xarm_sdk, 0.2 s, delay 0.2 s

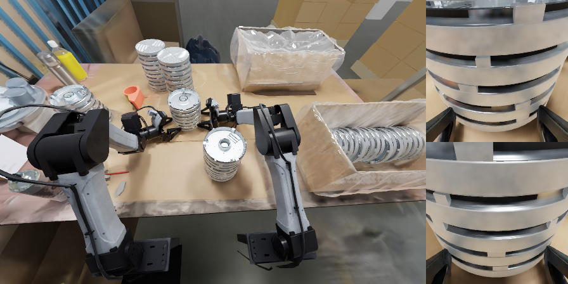R 529 21 23, 11 97 -23, 99 -11 2, 82. L 495 149 24, 57 -79 -24, -81 -58 -3, 75. Camera 52 2 548, 54 -5 -84, -6 -100 3
right.set_servo_cartesian([529.4, 20.7, 22.9, 175.7, -76.5, 87.8])
right.set_gripper_position(713)
left.set_servo_cartesian([494.9, 148.6, 23.6, -173.6, -76.2, -60.6])
left.set_gripper_position(646)

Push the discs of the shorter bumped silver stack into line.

right.set_servo_cartesian([524.0, -0.3, 36.2, 181.0, -77.8, 83.8])
right.set_gripper_position(846)
left.set_servo_cartesian([481.4, 168.2, 36.9, -181.2, -77.1, -54.6])
left.set_gripper_position(850)
